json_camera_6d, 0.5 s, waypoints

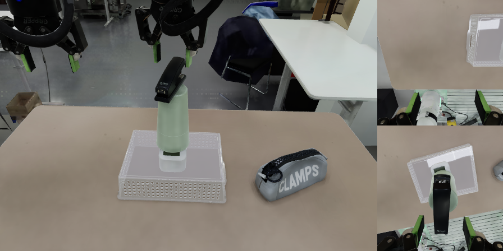R -33 -134 525, -3 79 62, 96 20 -22, 60. L -277 -112 523, -2 79 61, 100 1 3, 83. Camera 570, 2 -79 -62
{"right": {"position": [-0.033, -0.134, 0.525], "rotation": [0.295, -0.585, 0.756, 0.955, 0.202, -0.216], "gripper": 0.060}, "left": {"position": [-0.277, -0.112, 0.523], "rotation": [-0.019, -0.613, 0.790, 1.000, 0.005, 0.028], "gripper": 0.083}}

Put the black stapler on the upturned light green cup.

{"right": {"position": [0.087, -0.137, 0.489], "rotation": [0.293, -0.585, 0.756, 0.956, 0.197, -0.219], "gripper": 0.060}, "left": {"position": [-0.277, -0.112, 0.523], "rotation": [-0.018, -0.613, 0.790, 1.000, 0.007, 0.028], "gripper": 0.083}}
